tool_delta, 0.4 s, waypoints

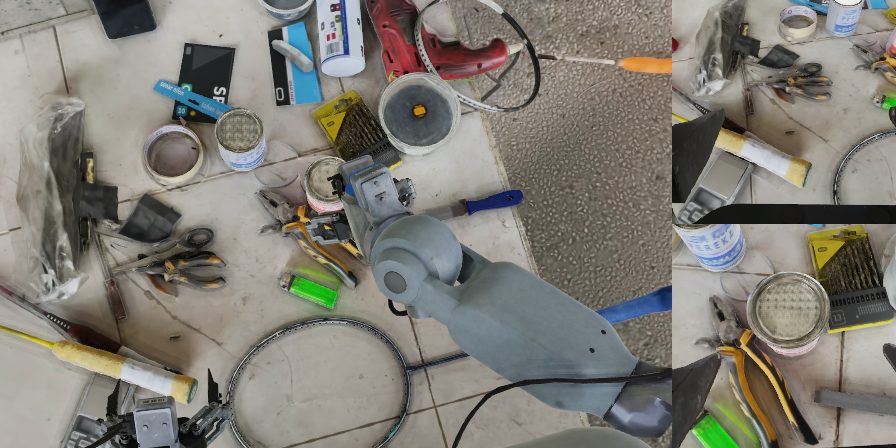R 16 1329 395, -23 84 49, 91 1 42, 101. L -200 1217 146, -11 59 80, 99 3 12, 101. Camera 1439, 0 97 26, 100 0 0

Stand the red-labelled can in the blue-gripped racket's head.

R499497587499497498500
